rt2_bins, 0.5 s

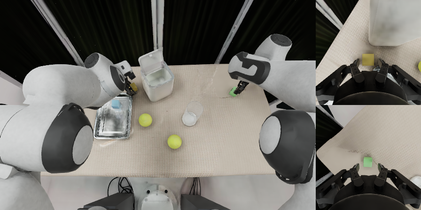R 628 -413 78, 0 0 -100, -84 54 0, 64. L 640 152 28, 16 -30 -94, -86 -51 2, 64. Camera 194 -11 853, 39 2 -92, 2 -100 -1

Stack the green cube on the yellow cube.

0 128 128 128 128 128 128 63 128 128 128 127 127 128 190
